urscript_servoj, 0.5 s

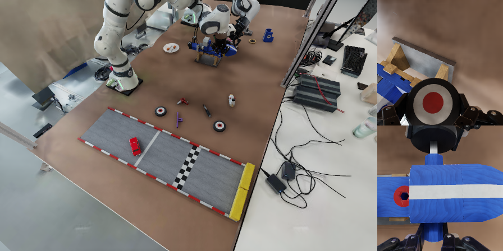R joints 24 33 20 -104 1 145 -55, 486 -32 113, -2 25 -97, 100 7 0, 29. L joints -5 35 -23 -111 -54 129 -88, 475 113 104, -30 -73 -62, 87 5 -49, 77. Camera 846 -1128 869, -28 48 -83, 87 49 -2
servoj([0.4202, 0.5811, 0.3444, -1.8153, 0.0248, 2.5234, -0.9560]) # right
rq_move(170) # right
servoj([-0.0913, 0.6179, -0.4048, -1.9435, -0.9510, 2.2578, -1.5310]) # left
rq_move(33) # left

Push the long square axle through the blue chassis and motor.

servoj([0.4244, 0.5879, 0.3497, -1.8020, 0.0276, 2.5191, -0.9504]) # right
rq_move(255) # right
servoj([-0.1176, 0.6517, -0.4183, -1.8984, -0.9612, 2.2675, -1.5518]) # left
rq_move(147) # left
